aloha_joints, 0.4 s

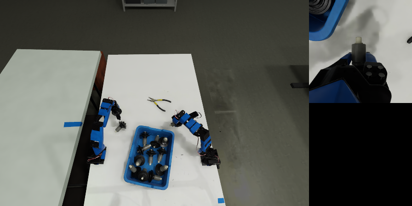R joints 49 27 -28 87 -21, 188 -134 66, 4 6 -100, 94 34 6, 25. L joints -80 45 -53 87 -54, 289 247 64, 21 -4 -98, -36 93 -11, 25. Camera -183 9 954, 50 -2 -86, 1 -100 2
[-1.390, 0.794, -0.929, 1.519, -0.949, 0.22, 0.862, 0.464, -0.483, 1.518, -0.374, 0.22]

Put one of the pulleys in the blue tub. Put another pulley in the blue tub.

[-1.287, 0.701, -0.918, 1.554, -0.783, 0.07, 0.774, 0.452, -0.642, 1.595, -0.353, 0.07]
